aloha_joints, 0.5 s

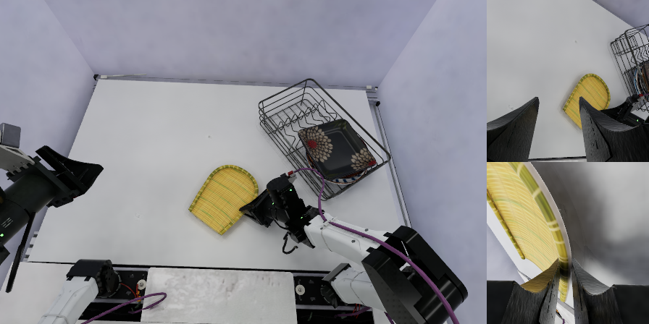R joints 37 81 24 11 -10 80, 218 -61 28, 44 54 -71, -45 -55 -70, 11. L joints -1 38 67 -55 7 -29, 199 270 310, 89 -12 -44, 13 -86 49, 45. Camera -22 -45 789, 47 -1 -88, 3 -100 2
[-0.010, 0.661, 1.170, -0.966, 0.119, -0.510, 0.48, 0.649, 1.421, 0.416, 0.196, -0.176, 1.403, 0.11]

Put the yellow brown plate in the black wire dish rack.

[-0.010, 0.661, 1.170, -0.966, 0.119, -0.510, 0.48, 0.646, 1.302, 0.495, 0.044, -0.199, 1.400, 0.00]
